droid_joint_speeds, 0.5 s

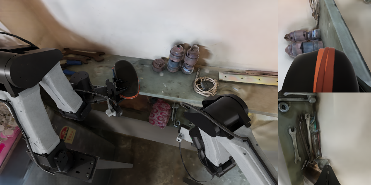R joints 44 162 32 81 28 -56, 272 -158 267, 73 6 -68, 68 -4 73, 0. L joints -1 122 19 79 57 110, 309 160 489, 48 -85 -22, -12 19 -98, 56. Camera 57 -1 1013, 41 20 -89, 23 -97 -11

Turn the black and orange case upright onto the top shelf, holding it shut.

[0.00, 0.00, 0.00, 0.00, 0.00, 0.00, 1.00, -0.01, -0.01, -0.04, 0.02, -0.02, 0.01, 0.28]
